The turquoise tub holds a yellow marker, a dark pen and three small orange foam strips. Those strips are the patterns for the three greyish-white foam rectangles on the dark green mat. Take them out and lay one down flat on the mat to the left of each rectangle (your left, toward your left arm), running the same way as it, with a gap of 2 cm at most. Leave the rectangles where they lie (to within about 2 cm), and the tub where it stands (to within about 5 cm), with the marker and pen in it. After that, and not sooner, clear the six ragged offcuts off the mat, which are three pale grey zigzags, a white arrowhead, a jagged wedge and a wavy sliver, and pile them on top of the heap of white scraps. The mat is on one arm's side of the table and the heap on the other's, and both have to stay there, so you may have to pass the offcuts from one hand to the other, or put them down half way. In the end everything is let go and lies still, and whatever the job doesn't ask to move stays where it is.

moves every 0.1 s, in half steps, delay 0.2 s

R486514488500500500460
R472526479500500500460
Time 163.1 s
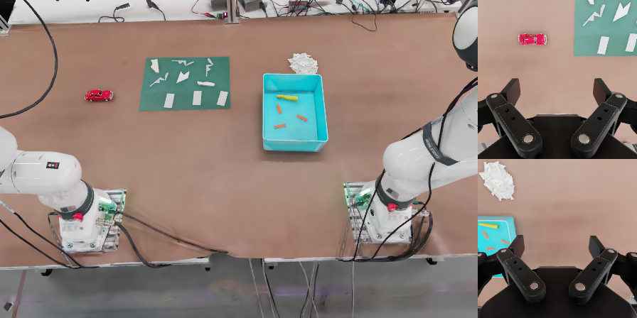C564 R630657478503600498600497499087e624594359 L369651460498600494600502501087e363592345

R442554456500492500460
R416576434503486500469
R393592409503476500486
R383600390504468502492
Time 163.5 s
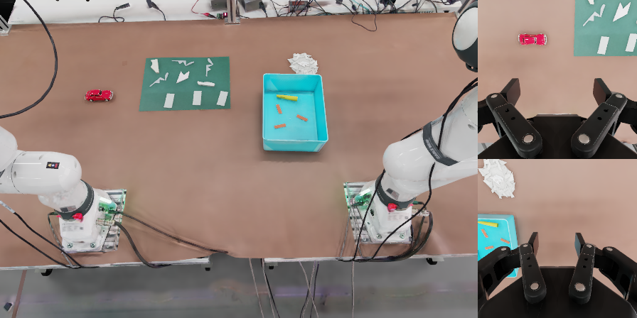C564 R626662476503600496600497502049e624594358 L369651460498600494600502501087e363592345

R384602379506460500500
R388602378506454500500
R392602379507450502500
R393602383506446503500
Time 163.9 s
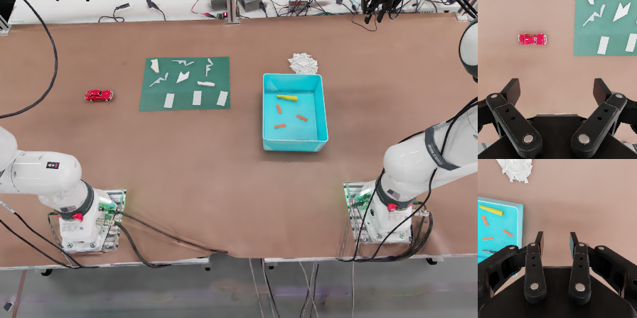C564 R608679465503600496598498518038e622591350 L369651460498600494600502501087e363592345

R393602386506444503500
R392602388504444504500
R389602390504444504500
R387602392503444506500
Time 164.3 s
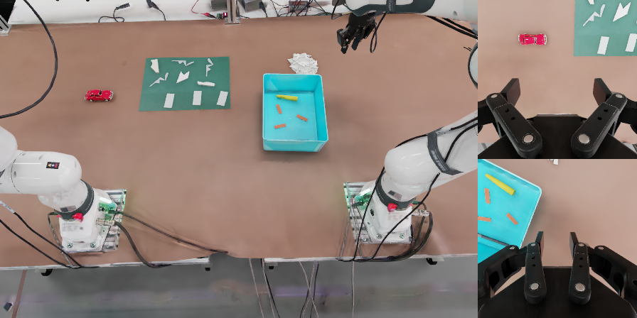C564 R591696450503600498590498544037e621590342 L369651460498600494600502501087e363592345

R389604396504446507500
R393610400501448507500
R409616418501452507500
R424626434500456506500
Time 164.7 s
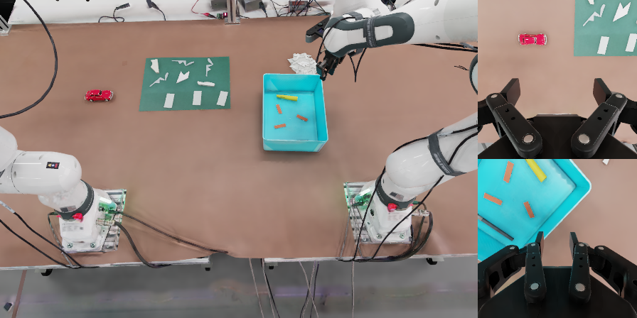C564 R574712435503600499574498567037e619590341 L369651460498600494600502501087e363592345

R448620459498462507500
R464612476497468506500
R479588489497480503500
R486564497499488501500
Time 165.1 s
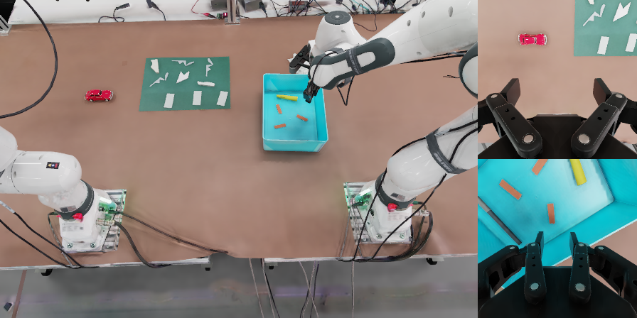C564 R564730425501600501557499582037e615591346 L369651460498600494600502501087e363592345

R490536501501494501500
R491514503
R493500504
R493496504
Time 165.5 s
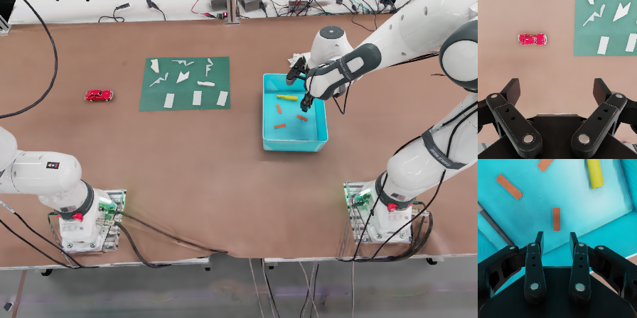C564 R563740424500600499553501585037e611593354 L369651460498600494600502501087e363592345

R494496503
R494496503
R497496503
R499496501
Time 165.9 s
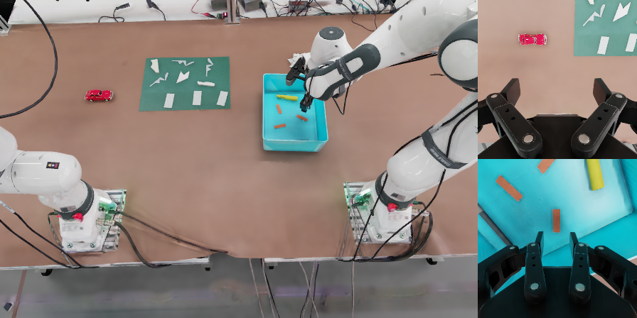C564 R562740424500600499552501585037e611593355 L369651460498600494600502501087e363592345

hold
hold
hold
R499520501
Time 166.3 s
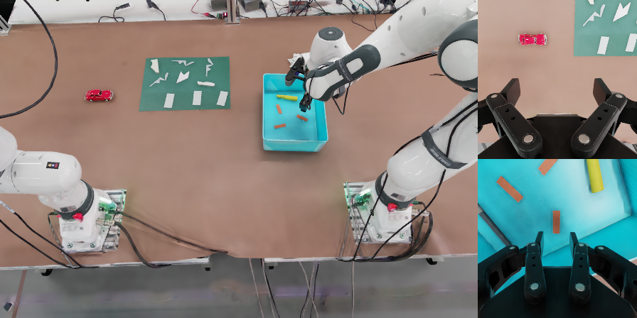C564 R562740424500600500551500586037e611594355 L369651460498600494600502501087e363592345

R497544503
R497570503
R499594499
R501598499496504498500
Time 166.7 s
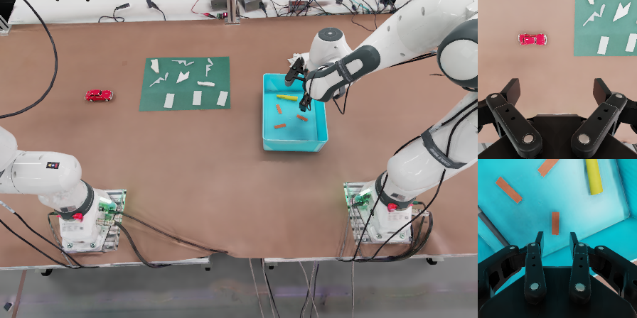C564 R561741425500600501550499587037e610594356 L369651460498600494600502501087e363592345

R504592499496506498500
R503572503497506500500
R498554507497506500500
R497536508
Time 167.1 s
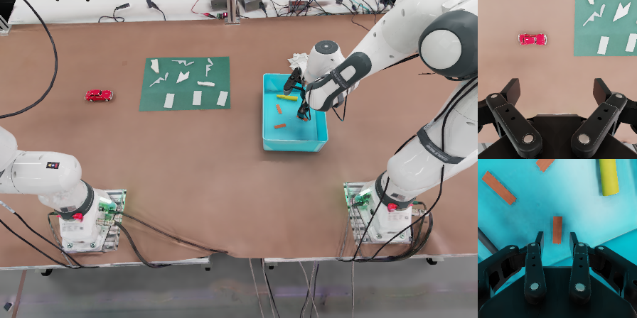C564 R562753424500600501549499587037e607598365 L369651460498600494600502501087e363592345

R495526510
R497520508
R497520508
R498520507
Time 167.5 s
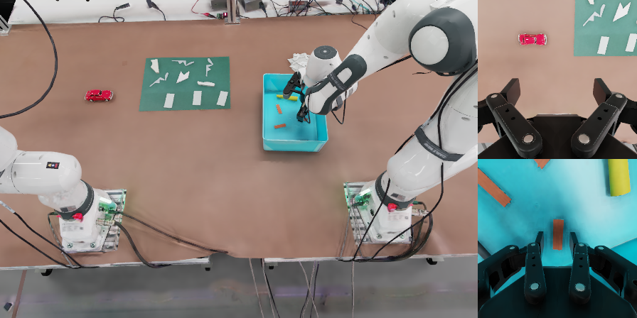C564 R562757423500600500549500587037e605600369 L369651460498600494600502501087e363592345

R500522508
R500522508
R500522508
R500520508
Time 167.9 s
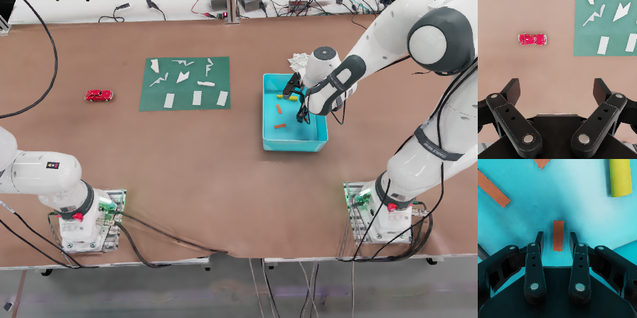C564 R562758423500600500549500587037e604600370 L369651460498600494600502501087e363592345

R498518507
R498516507
R498514507
R498514507
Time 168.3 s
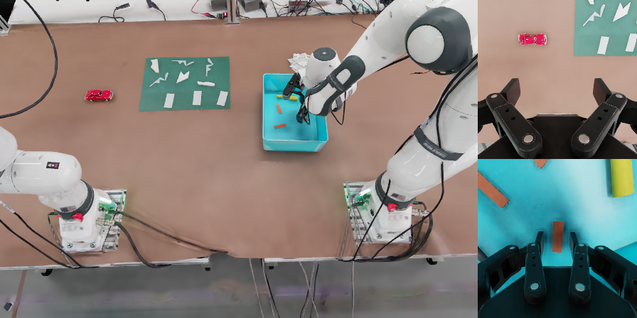C564 R562759424500600500549500587037e604601371 L369651460498600494600502501087e363592345

R500512506
R501512501
R503512500
R501512499
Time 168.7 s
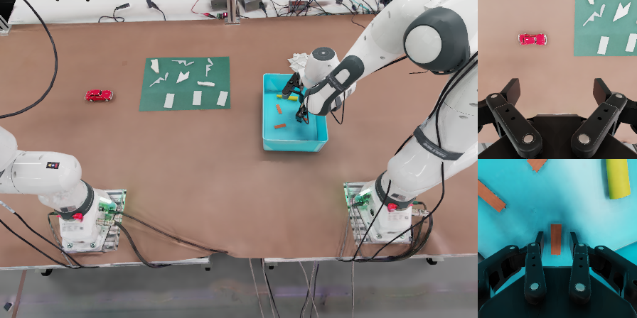C564 R561759425500600500551500586037e604601371 L369651460498600494600502501087e363592345

R501512499
R501512499
R501512499
R501512499
R501512499
R501512499
R501504499499500499462
R501496499499500499462
R501496499499500499464
R500500500500500500481
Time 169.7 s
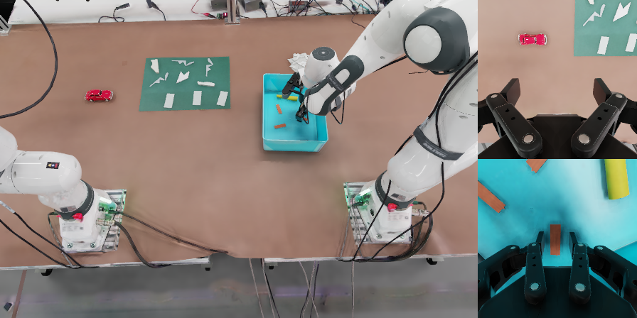C564 R561759425500600501551500586027e604601371 L369651460498600494600502501087e363592345

R500500500500500500487
R500500500500500500487
R500500500500500500487
R500478500
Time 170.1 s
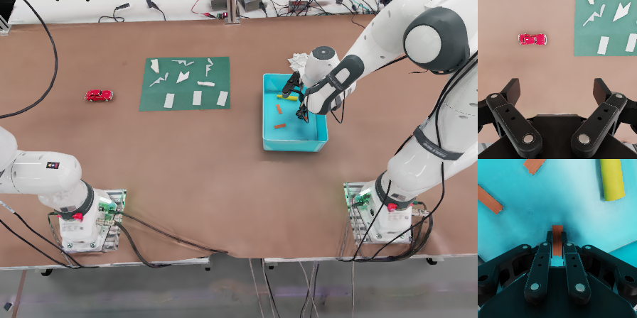C564 R561759426500600501551499586013e604601371 L369651460498600494600502501087e363592345

R500456500
R500408500500508500490
R502360496499516499490
R485316490499526501490
R471290484499534501490
R426314474500542503490
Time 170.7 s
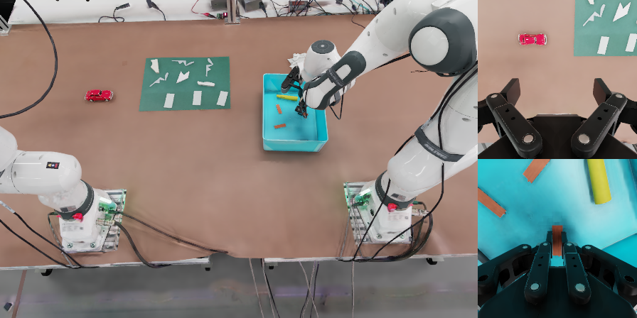C564 R560752428501600501554499584013e606599366 L369651460498600494600502501087e363592345

R386350467499546501490
R346410461497550503490
R322456462493552504490
R313492470491554503490
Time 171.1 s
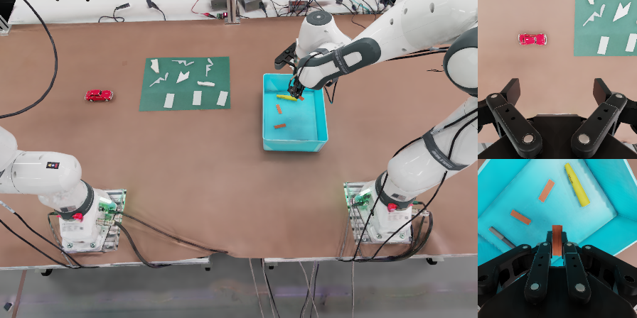C564 R549726428501600504570496571013e610593352 L369651460498600494600502501087e363592345

R312514481490554501490
R319544491492552500490
R323564496492552500490
R352592497493550498490
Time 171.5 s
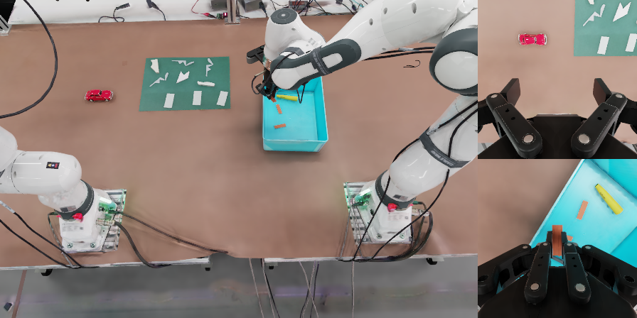C564 R522723423499600503587499549013e603596357 L369651460498600494600502501087e363592345

R377610497493550498490
R416614504496546498490
R442610508497542500490
R466590510499536501490
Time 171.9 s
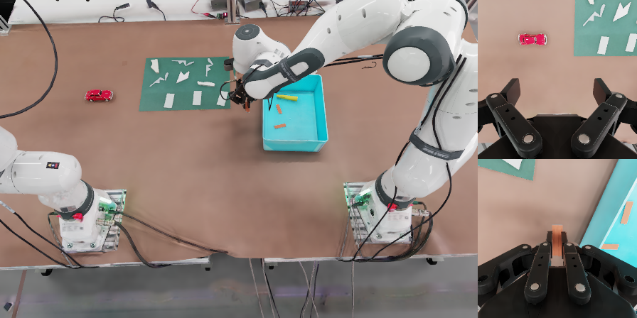C564 R501737421500600501597500524013e588607369 L369651460498600494600502501087e363592345

R478570509499530501490
R487544507500520500490
R490524507501510501490
R490510504
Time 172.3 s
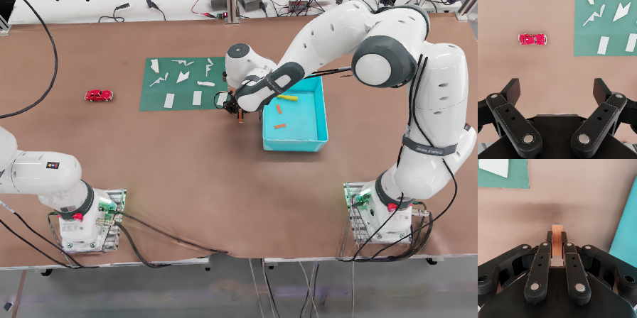C564 R496754421500600499600500505013e579617375 L369651460498600494600502501087e363592345

R491502503
R493498501
R493498501
R493494501
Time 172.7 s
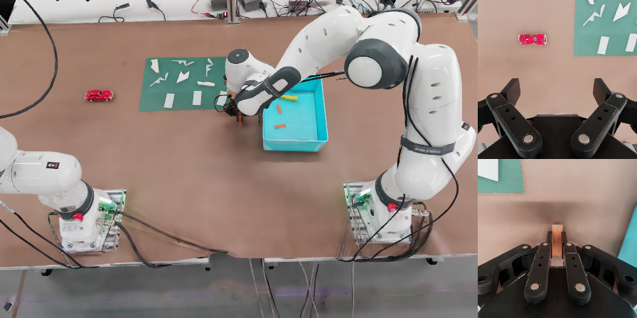C564 R496759422500600499600500502013e577620377 L369651460498600494600502501087e363592345

R493492501
R493490501
R493490501
R494490503
R496492501
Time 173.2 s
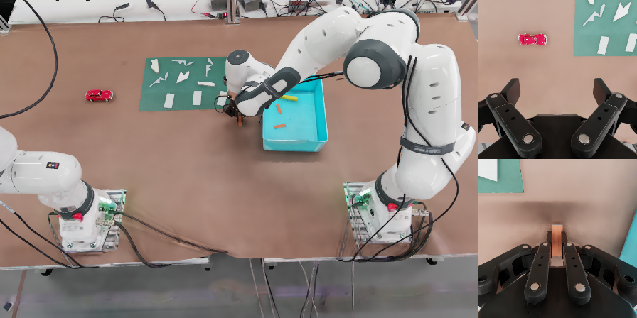C564 R496759422500600500600500502013e576620377 L369651460498600494600502501087e363592345

R497494500
R501496499
R501496499
R503496497
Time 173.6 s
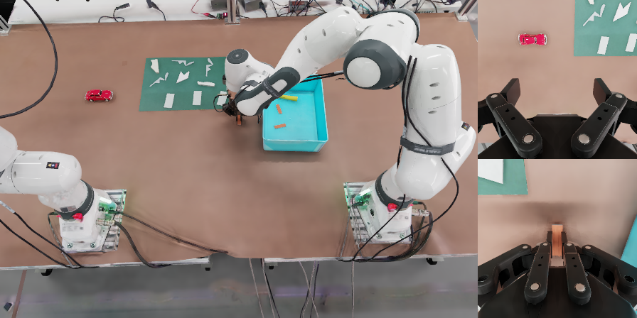C564 R495759422500600500600500502013e576620377 L369651460498600494600502501087e363592345

R503496497
R503496497
R503496497
R503496497
R503498497
R503496497
R503498497
R503496497499500499516 L517512495500500500460
R503496497499500499516 L534524490500500500460
R501496499499500499516 L571552480500500500460
R500496500500500500507 L604572471501498499463
R500472500 L631590459503498500480
